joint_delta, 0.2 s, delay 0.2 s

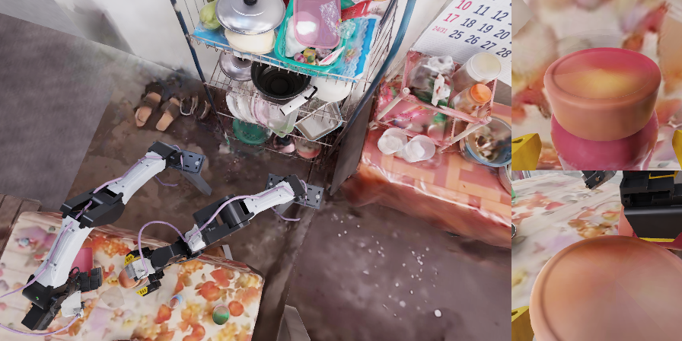R joints 134 143 78 54 -1 1, -435 217 -158, -69 69 -20, 71 70 -1, 94. L joints 167 147 134 -73 16 -38, -488 387 -151, -1 28 -96, -42 87 26, 93. Camera -212 -145 868, 23 7 -97, 27 -96 0

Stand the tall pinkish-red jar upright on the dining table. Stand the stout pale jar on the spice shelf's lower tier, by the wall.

R500504512492501502460 L498520496501506497460
